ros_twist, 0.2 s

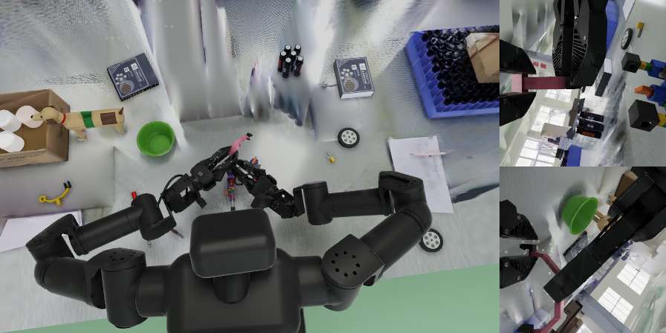R 377 -3 181, 68 71 -19, 67 -48 57, 21. L 399 7 237, 67 -73 -17, 69 69 -24, 24. Camera 43 -41 1224, 30 -1 -96, -4 -100 -1

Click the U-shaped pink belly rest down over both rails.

right_twist: {linear: {x: 0.000, y: 0.000, z: 0.000}, angular: {x: 0.00, y: 0.00, z: 0.00}}
right_gripper: {position: 0.000}
left_twist: {linear: {x: 0.000, y: 0.000, z: 0.000}, angular: {x: 0.01, y: 0.01, z: 0.01}}
left_gripper: {position: 0.000}
